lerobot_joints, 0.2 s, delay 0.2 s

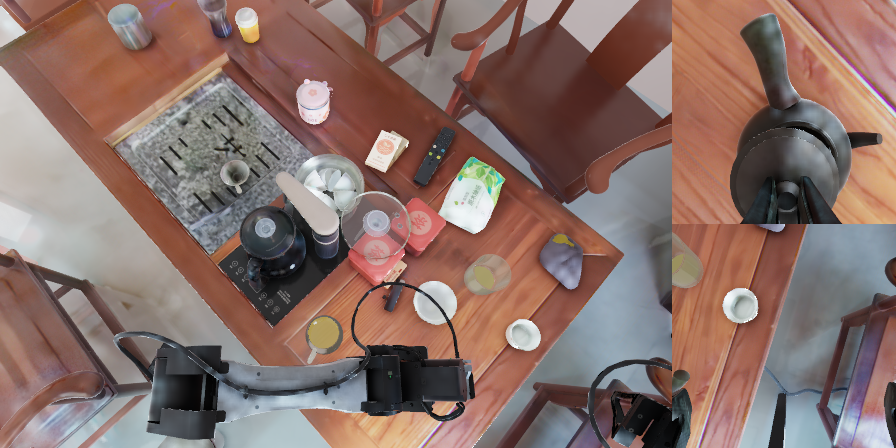R joints -13 77 99 -85 -6 -11, 274 -355 313, 46 1 -89, -1 -100 -2, 98. L joints -64 108 83 -40 0 0, 200 -93 110, 18 -38 -91, -90 -44 0, 13. Camera 150 60 896, 30 14 -94, 43 -90 0
{"right_j1.pos": -13.5, "right_j2.pos": 77.5, "right_j3.pos": 98.9, "right_j4.pos": -84.9, "right_j5.pos": -6.5, "right_j6.pos": -10.9, "right_grip.pos": 100, "left_j1.pos": -63.6, "left_j2.pos": 107.6, "left_j3.pos": 82.7, "left_j4.pos": -40.3, "left_j5.pos": 0.3, "left_j6.pos": 0.4, "left_grip.pos": 13}

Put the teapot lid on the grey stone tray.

{"right_j1.pos": -13.5, "right_j2.pos": 77.5, "right_j3.pos": 98.9, "right_j4.pos": -84.9, "right_j5.pos": -6.5, "right_j6.pos": -10.9, "right_grip.pos": 100, "left_j1.pos": -47.9, "left_j2.pos": 102.0, "left_j3.pos": 86.4, "left_j4.pos": -45.9, "left_j5.pos": -2.1, "left_j6.pos": -1.6, "left_grip.pos": 0}
